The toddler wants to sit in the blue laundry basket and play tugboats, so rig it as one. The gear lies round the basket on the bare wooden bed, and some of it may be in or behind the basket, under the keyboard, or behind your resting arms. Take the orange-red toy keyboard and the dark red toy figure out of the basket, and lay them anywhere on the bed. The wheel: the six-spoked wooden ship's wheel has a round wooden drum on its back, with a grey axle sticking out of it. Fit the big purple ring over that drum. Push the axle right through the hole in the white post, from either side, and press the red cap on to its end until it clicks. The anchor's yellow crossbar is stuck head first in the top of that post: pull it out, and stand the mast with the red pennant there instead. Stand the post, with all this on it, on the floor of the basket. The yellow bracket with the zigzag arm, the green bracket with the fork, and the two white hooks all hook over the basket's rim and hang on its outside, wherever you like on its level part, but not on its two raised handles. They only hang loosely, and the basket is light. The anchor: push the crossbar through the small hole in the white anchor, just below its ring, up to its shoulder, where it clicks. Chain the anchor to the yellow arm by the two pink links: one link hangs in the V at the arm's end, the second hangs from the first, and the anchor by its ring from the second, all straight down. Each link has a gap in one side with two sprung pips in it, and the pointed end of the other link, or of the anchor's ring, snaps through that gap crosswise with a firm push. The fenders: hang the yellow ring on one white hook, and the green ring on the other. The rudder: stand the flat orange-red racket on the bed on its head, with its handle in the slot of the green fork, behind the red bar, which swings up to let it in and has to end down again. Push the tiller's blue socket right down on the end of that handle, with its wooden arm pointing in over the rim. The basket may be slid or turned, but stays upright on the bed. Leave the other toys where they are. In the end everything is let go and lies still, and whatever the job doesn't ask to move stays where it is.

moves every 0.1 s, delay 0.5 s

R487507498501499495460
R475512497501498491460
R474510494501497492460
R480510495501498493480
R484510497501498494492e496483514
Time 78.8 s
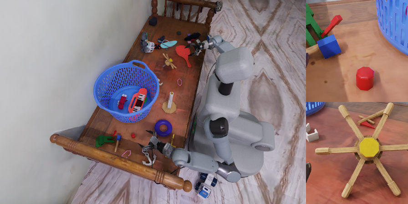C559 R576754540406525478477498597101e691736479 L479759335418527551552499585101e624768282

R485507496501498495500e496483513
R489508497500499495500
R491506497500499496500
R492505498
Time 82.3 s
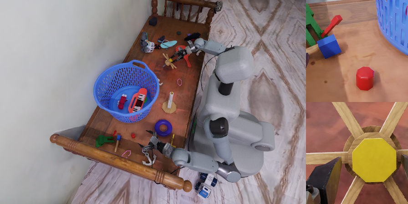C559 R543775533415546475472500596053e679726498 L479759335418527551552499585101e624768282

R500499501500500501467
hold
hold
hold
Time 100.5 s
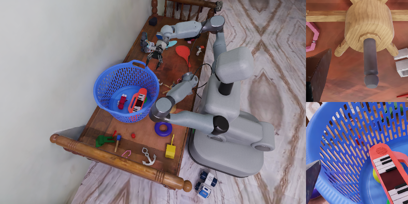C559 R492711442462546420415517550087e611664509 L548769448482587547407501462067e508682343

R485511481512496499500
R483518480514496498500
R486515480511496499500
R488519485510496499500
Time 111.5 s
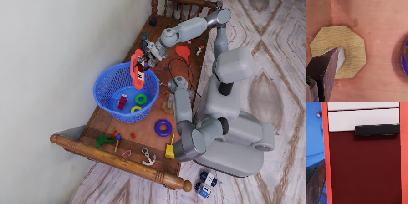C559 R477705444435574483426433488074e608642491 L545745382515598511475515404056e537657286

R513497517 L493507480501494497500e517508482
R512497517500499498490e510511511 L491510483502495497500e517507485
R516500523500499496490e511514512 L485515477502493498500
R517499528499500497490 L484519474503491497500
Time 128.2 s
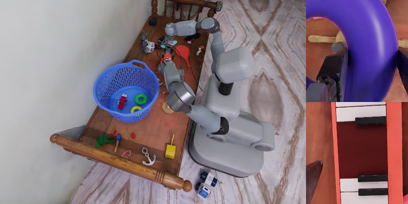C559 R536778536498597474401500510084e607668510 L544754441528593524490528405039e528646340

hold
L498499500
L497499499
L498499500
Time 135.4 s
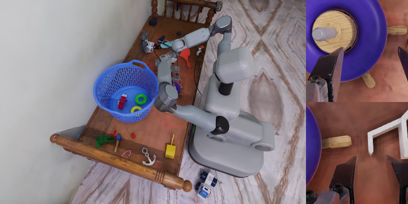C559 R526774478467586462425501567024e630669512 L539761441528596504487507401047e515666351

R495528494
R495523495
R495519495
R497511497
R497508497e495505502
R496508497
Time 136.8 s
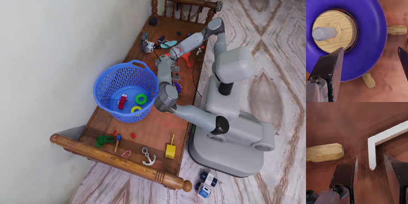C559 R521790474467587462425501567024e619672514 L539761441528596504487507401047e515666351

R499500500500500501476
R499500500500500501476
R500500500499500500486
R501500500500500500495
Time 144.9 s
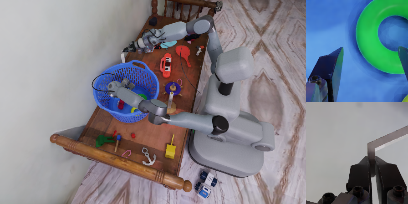C559 R437716499411546500509518402006e581641475 L461772428530586541581500441047e506686342

R498498496503497499495e502502504
R498498497
hold
hold
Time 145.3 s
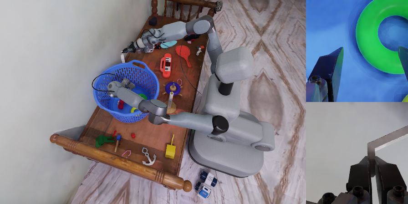C559 R436715495412547497515523404006e581641475 L461772428530586541581500441047e506686342

hold
R498501497
R497502495500499500495
R496503494
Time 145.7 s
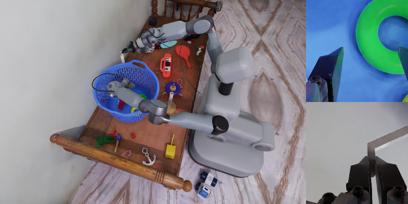C559 R435715494412548496518525405006e581641475 L461772428530586541581500441047e506686342

R496503493501498500495
R496503492
R496502493500498501495e500505506
R496502493e500506508
R496503495500499500495
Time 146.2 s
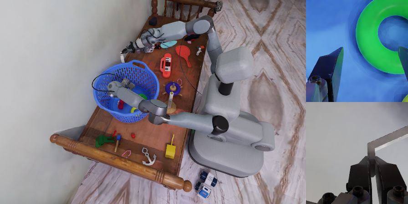C559 R435716493413548496519525405006e580642475 L461772428530586541581500441047e506686342

R496503494500498500495
R496503494
R496503494500498500495
R496502494
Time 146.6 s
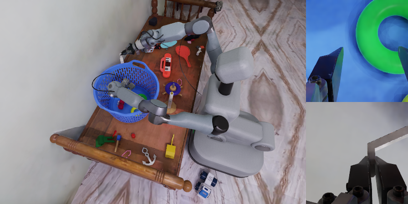C559 R433717491412548494521526406006e579643476 L461772428530586541581500441047e506686342

R497503496
R498505497e500505506
R499507498e500506507
R500508499
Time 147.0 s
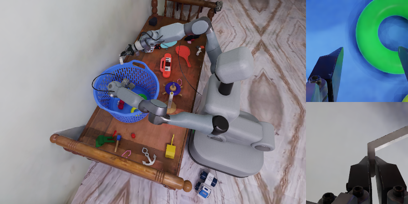C559 R432718489413548492523525406006e578644477 L461772428530586541581500441047e506686342

R499508498
R499507499
R500507499499499500495
R500507500498499499495
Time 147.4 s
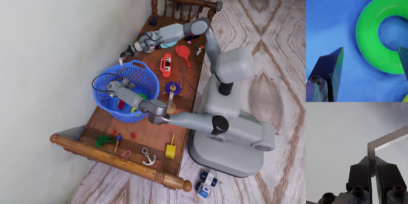C559 R431720488413548491524526406006e577646478 L461772428530586541581500441047e506686342

R499507501
R498506501498500500495
R499507501497500500495
R500506502
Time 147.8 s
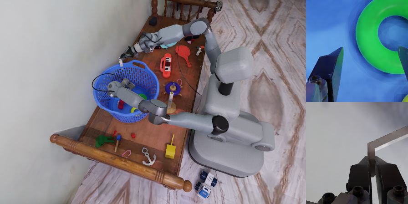C559 R431724487413548490525525406006e577647479 L461772428530586541581500441047e506686342

R499502500499500500514
R499500500499500500512
R500500500500500500510
hold
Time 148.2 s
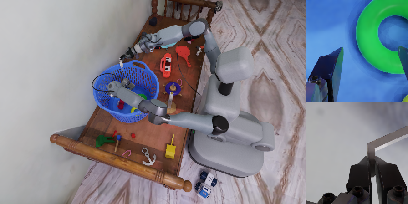C559 R431726488414549489525522406006e576649480 L461772428530586541581500441047e506686342

hold
hold
hold
hold
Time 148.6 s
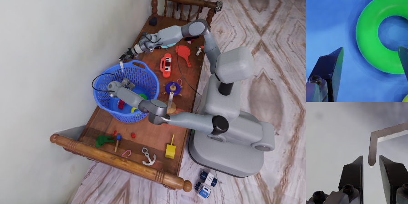C559 R431727488413549488525521406016e576650481 L461772428530586541581500441047e506686342

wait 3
L503511503
L505522507
L508529508
L508525508
L507520507
L504511504
L504509504
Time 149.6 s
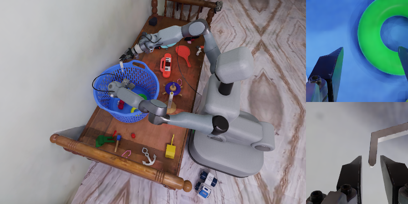C559 R431727488413549488525522406017e576650481 L461776429529586541581500442047e506687342

L503509505
L505510505
L504508504
L503507504e499508499
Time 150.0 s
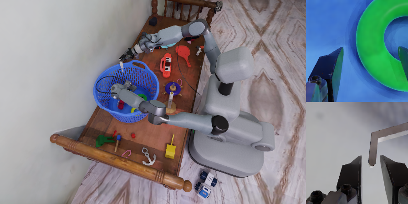C559 R431727488413549488525522406017e576650481 L464784432530586541581499442047e505691344

L503508504e499509499
L504506506
L502505504
L501502503
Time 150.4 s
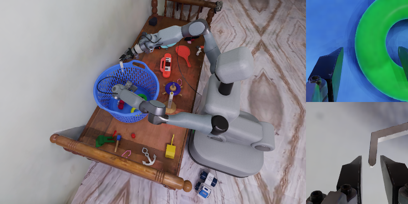C559 R431727488413549488525522406017e576650481 L464786433530586541581499442047e505693345

L501501502
L501500501500500500460
L500500501500500500460
L500500501501500500464
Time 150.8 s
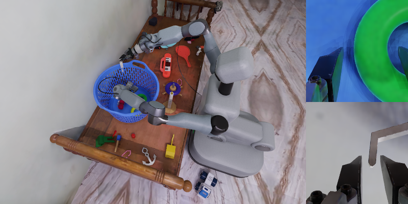C559 R431727488413549488525522406017e576650481 L465789434530586541581499442047e505695345

L500500501501500500471
L500500501500500500471
L501500502500500500471
hold
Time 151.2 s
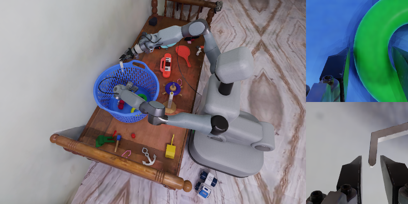C559 R431727488413549488525522406017e576650481 L466790434530586540581499442029e505695345

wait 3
R513493501 L501485501
R526485503 L501470501
R524485504 L498468501
R528482494497504497500 L499461503503498499490
R536475485495507493500 L503451504505496497490
R538467475494508492527 L503442506507494498490
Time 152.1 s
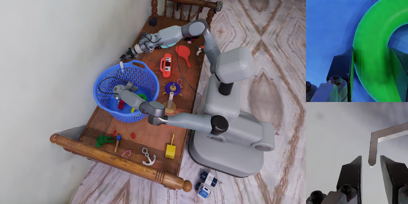C559 R433726488414549488525522406017e578648481 L466789434530586540581499442029e505694344

R536468471494510491527 L505443508508493497490
R535470467494510490519 L508445508508494496490
R534470466494510491505e533481481 L506445508508494496490
R531476471494509492500e527486486 L505451507508494497490
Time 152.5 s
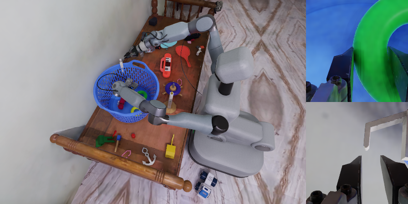C559 R445718487415553492520517404017e589640479 L467773436531584544583499444029e506687340

R527482473495507493500 L504458506507495498490
R525486477496507493500 L505463505505496498490
R524489477496507493500 L505462506505495498490
R524491477496507493500 L504461505506495498490
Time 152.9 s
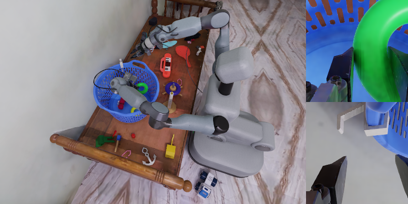C559 R460706476423564500505506400044e603629471 L469750439530577557588500453029e508679332

R525493477495507493500e513495489 L504462505506496498490
R525495478495507493500e513496493 L504462505506496497490
R525498477495507493500 L504462505506495497490
R522499479497506494500 L503466504505496498490
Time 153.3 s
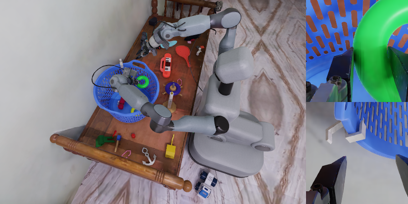C559 R471700466431572503494498400044e611624464 L470735442528571565592500461029e510675326

R515499487498504496500e506501504 L503476503503498499490
R513499491498504496500e504504515 L501489501
R512500486496504496500 L500496499
R510499486497503497500 L500498499
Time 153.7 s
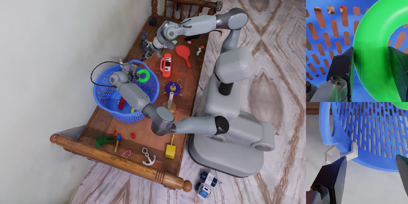C559 R482698458440580505482492402044e616622459 L472720444526564573594499467029e511672322

R509499491499502498500e502504513 L499498500
R508500494499502498500e500507522 L499497500
R506501491497501498500 L499497500
R505500492 L499497500
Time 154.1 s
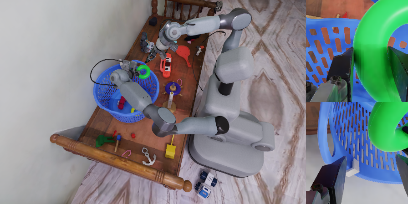C559 R488698453445584506474490404044e618622458 L473715444525562575595499469029e512670320

R505500494499501498500e498505513 L499497500
R506500493499502498500e497506517 L499498500
R503500493
R501499495
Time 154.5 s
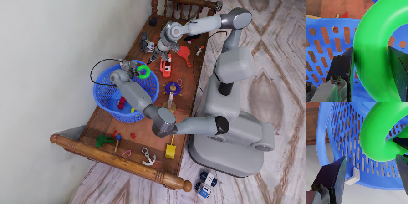C559 R491698450448585506470489405044e619623461 L473715444525562575595499469029e512670320

hold
hold
hold
R492506502499499500500
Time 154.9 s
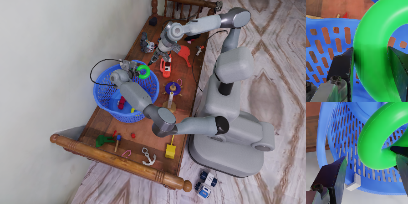C559 R493698448450586507468489406044e618624464 L473714444525562575595499469029e512670320

R485512506499497500500
R484516507e479511522
R487514504500499499500e482511521
R489512501
R494506500
R496505500
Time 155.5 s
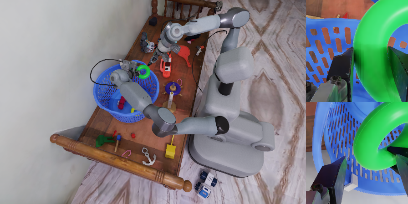C559 R490700449450586506470489405044e616625466 L473714444525562575595499469029e512670320

R495506500e494507511
R495508500499499500500e492508513
R496507499
R496507500
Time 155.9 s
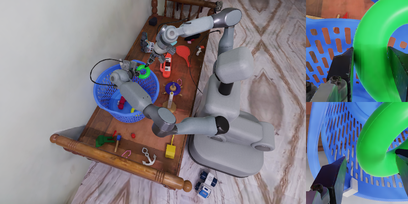C559 R486705451451587505471489405044e610629472 L473714444525562575595499469029e512670320

R496507500
R497506500
R498503500e496505507
R499501499e497504506
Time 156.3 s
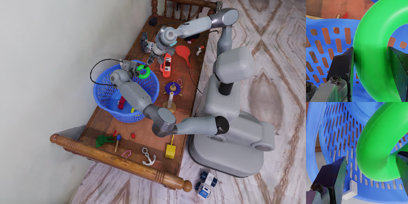C559 R485708451450587505472489405044e608630474 L473714444525562575595499469029e512670320

R500500499500500500460
R500500500500500500460
R500500500500500500468
R500500501500500500472
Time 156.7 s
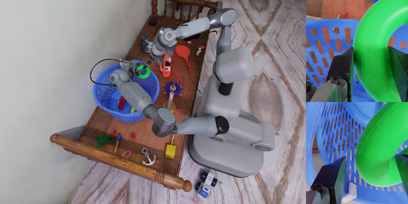C559 R484710451450587505472489405044e606631475 L473714444525562575595499469029e512670320

R500500501500500500472
R500500501500500500472
hold
hold
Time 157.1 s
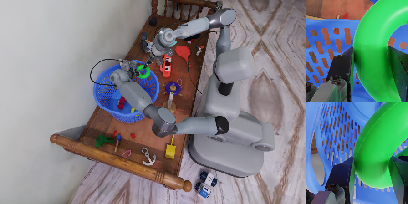C559 R484709450450587504472489405029e606631476 L473714445525561575595499469029e512670320

hold
hold
L500500499500500500514
L500500499500500500513
L500500500500500500511
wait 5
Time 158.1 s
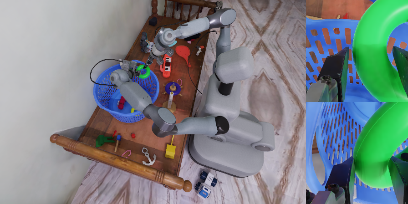C559 R484709451450587504472489405029e606632476 L473714444525561575595499469040e512670320

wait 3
R491500509496506501490 L496491488
R481500519492511501490 L492482477
R483500520494509501490 L490482479
R481499523494510501490e487511512 L487500482497498503500
R478499523491512501490e484514514 L481517480493497506500
R479500521493510501490 L483515482494497505500
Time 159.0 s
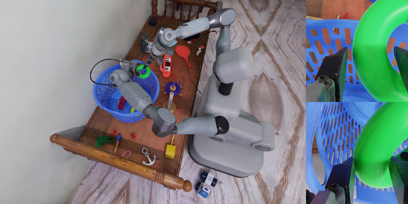C559 R482710452450587503467484407028e604632477 L472712442526562574595499468041e513669318

R479498521494509502490 L487519488495498504530
R476499524493510502490 L486527491494498505530
R475500528493510501490 L486532492493497506521
R474499528493510501490e480517510 L488533494492497506505
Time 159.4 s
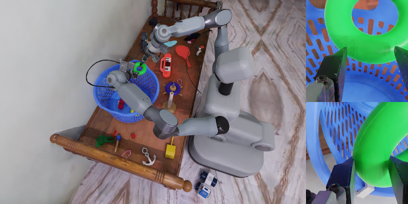C559 R475710461450587502455476414028e600635480 L467712434521566572596502471041e514668316

R474499528493510501490e479519511 L489533493492498505500
R473499527492510502490 L488532493493498505500
R482498518495507501490 L492521495496498503500
R483498518495507501490 L493522496495498503500
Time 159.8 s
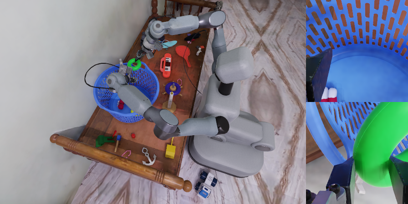C559 R466710470449586500444467424028e594640482 L460721430512573567596507474070e515667316

R477499521493509501490 L488528494493497505500
R474502528493511501490 L488534493492498505500
R484500517496506501490e486515505 L494522495495499502500
R485503515496506502490e488516507 L493522495495498502500
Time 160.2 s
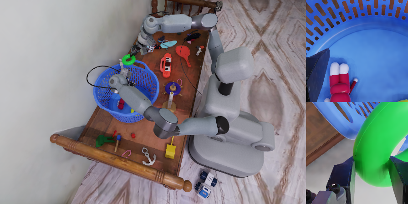C559 R457710480448586499435460435028e586646485 L456732428505580560596512476070e514667318

R480508518493509502490 L487529493493497505500
R480513522492510501490 L488534492492497505500
R480514521492511501490 L489534492493497505500
R481515520493511501490 L487534492493497505500
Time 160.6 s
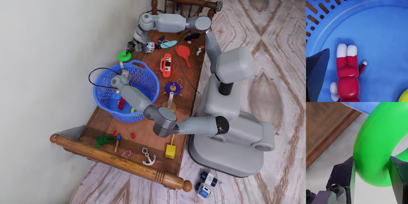C559 R449711488448585498429455446028e579651485 L451742425498585553596516478070e513668320

R483516517494509501490 L489533492493498504500
R489510510496506501490 L494521496495499503500
R496503504498503501490 L494516496496499503500e500498509
R498499499 L494516496496499503500e500498510
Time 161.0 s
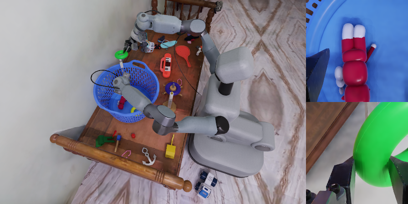C559 R442716496446584496423448462028e573658486 L445752423488589545596523481070e512669323

R499499498 L495516495496499502500
L495512496497498501500
L495512496498498501500
L496510497498499502500
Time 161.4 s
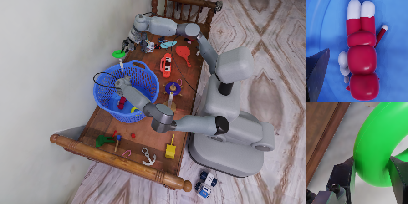C559 R437720501445583496421446472028e568663486 L441762421482591538595526481070e511671326

L497510497
L499509498498500501500
L497509497e500499507
L498508498498499501500e501498507
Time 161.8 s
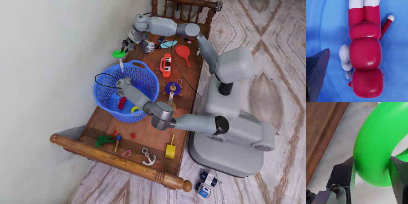C559 R437720500444583496421446472028e568663486 L438767419479592533594529482070e511671329

L498504498
hold
hold
hold
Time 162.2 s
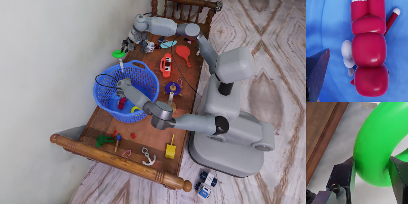C559 R437720500444583496421446472028e568663486 L438770419478592532594529481070e511671330

R502508498500501498490
R505517496499502496490
R504515496499501496490
R503515496500501497490
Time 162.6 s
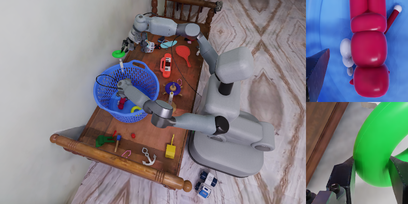C559 R437720500444583496421445472028e568663486 L437771418476592530594530481070e511671331

R502514497500501498490
R503516496500501497490
R502511499
R501509499
R500509499
